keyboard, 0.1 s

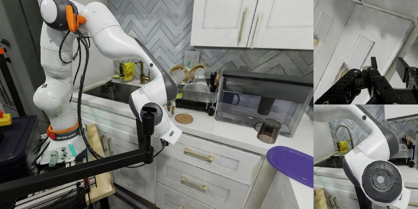R 46 453 613, 18 72 67, -14 -66 74, 36. Camera 664, 0 42 91, 100 0 0

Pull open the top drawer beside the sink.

> d6 f6 s4 i2 e5 l2
